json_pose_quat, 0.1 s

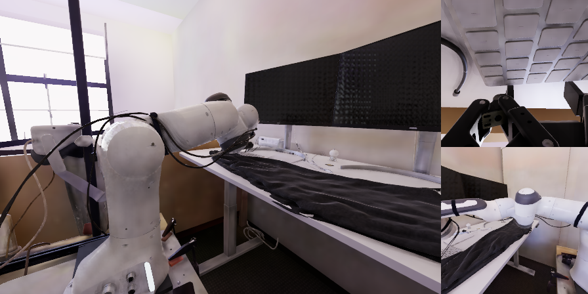R 645 572 12, -13 72 -69, -99 -17 1, 59. Camera -40 -444 242, 53 83 -17, 84 -54 0
{"arm": {"position": [0.645, 0.572, 0.012], "rotation": [0.251, -0.700, 0.594, 0.306], "gripper": 0.059}}

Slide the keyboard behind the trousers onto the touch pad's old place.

{"arm": {"position": [0.653, 0.546, 0.006], "rotation": [0.242, -0.710, 0.602, 0.274], "gripper": 0.060}}
